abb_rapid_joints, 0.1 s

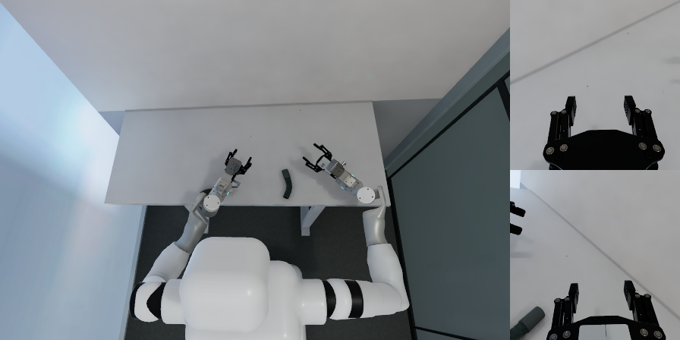R joints 3 45 -3 -94 22 -10 38, 507 -243 181, 73 67 -12, 65 -64 41, 58. L joints -10 20 32 -106 -9 25 4, 523 24 125, 88 -43 -22, -47 -87 -18, 59. Camera 15 -36 1194, 39 1 -92, -1 -100 -1
T_ROB_R: MoveAbsJ [2.9,44.7,-3.3,-93.7,22.3,-9.9,38.4], vmax, fine, tool0;
T_ROB_R: g_MoveTo 57.6;
T_ROB_L: MoveAbsJ [-10.1,20.1,31.7,-105.7,-9.3,25.4,4.3], vmax, fine, tool0;
T_ROB_L: g_MoveTo 59.1;

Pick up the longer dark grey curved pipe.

T_ROB_R: MoveAbsJ [4.8,47.6,-3.3,-91.6,22.3,-11.8,43.0], vmax, fine, tool0;
T_ROB_L: MoveAbsJ [-9.8,17.7,33.8,-108.2,-9.1,31.8,6.0], vmax, fine, tool0;
T_ROB_L: g_MoveTo 58.1;
